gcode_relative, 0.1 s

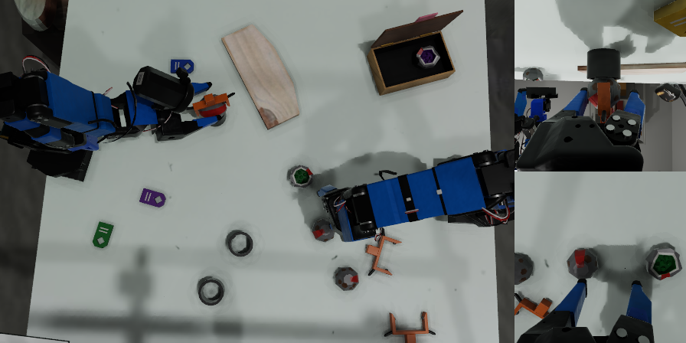R -60 -110 53, -3 6 -100, 89 45 0, 45. L 82 102 55, 29 -84 -45, 94 33 -1, 48. Camera -118 1 722, 16 2 -99, 12 -99 0

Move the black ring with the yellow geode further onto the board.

T1 G91 G1 X-10.1 Y-8.0 Z0.8 A0.4 B0.7 C-3.0 S46.1
T2 G91 G1 X-0.1 Y-0.2 Z-6.9 A-0.3 B-0.2 C-0.1 S48.7
